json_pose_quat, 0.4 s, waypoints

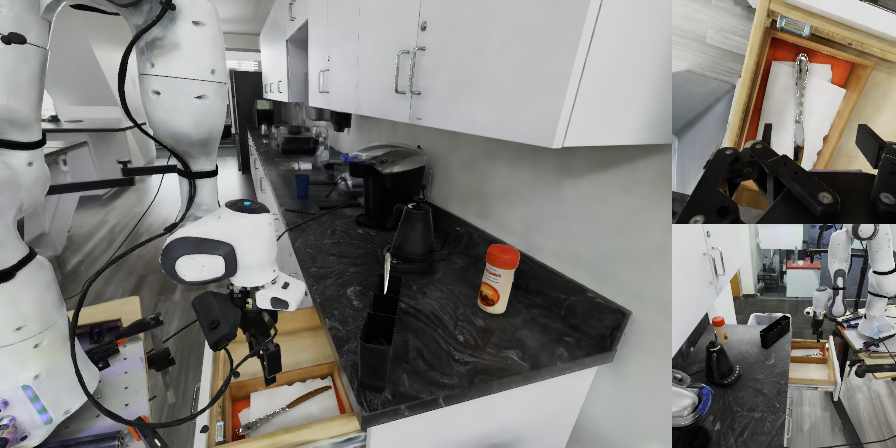R 326 -65 11, 1 0 -100, -2 100 0, 79. Camera 175 -563 522, 50 78 -37, 85 -53 2
{"arm": {"position": [0.326, -0.065, 0.011], "rotation": [0.003, -0.009, 1.000, 0.002], "gripper": 0.079}}

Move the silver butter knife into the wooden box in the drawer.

{"arm": {"position": [0.321, -0.064, 0.029], "rotation": [0.000, -0.005, 1.000, -0.001], "gripper": 0.087}}
